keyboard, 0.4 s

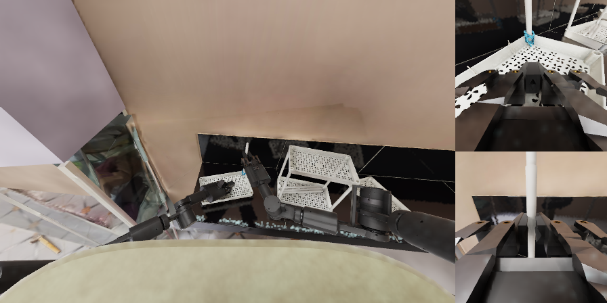R 104 602 591, -25 3 97, 97 -1 25, 10. L 26 767 503, 64 48 60, 69 0 -73, 0. Base. Camera 820, 0 70 71, 100 0 0

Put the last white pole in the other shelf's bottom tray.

R> a5 r38 s1 l1 x10 L> d1 r2
